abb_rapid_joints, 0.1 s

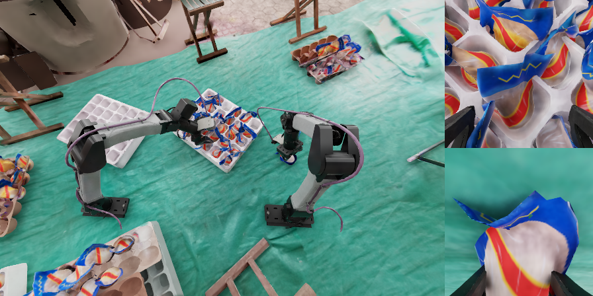R joints 1 112 66 -60 12 -35, 264 -430 25, -27 -22 -94, 62 -78 0, 40. L joints -45 127 95 -21 27 26, 336 -47 94, 6 -70 -72, -99 -14 5, 73. Camera -20 -137 788, 38 4 -92, 5 -100 -2
T_ROB_R: MoveAbsJ [1.1,111.6,65.6,-60.4,12.2,-35.3], vmax, fine, tool0;
T_ROB_R: g_MoveTo 39.9;
T_ROB_L: MoveAbsJ [-45.2,127.0,94.9,-20.9,26.6,26.4], vmax, fine, tool0;
T_ROB_L: g_MoveTo 73.4;

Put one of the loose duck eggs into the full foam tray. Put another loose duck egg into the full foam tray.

T_ROB_R: g_MoveTo 35.9;
T_ROB_L: MoveAbsJ [-44.8,122.0,97.7,-27.4,25.2,27.6], vmax, fine, tool0;
T_ROB_L: g_MoveTo 74.0;
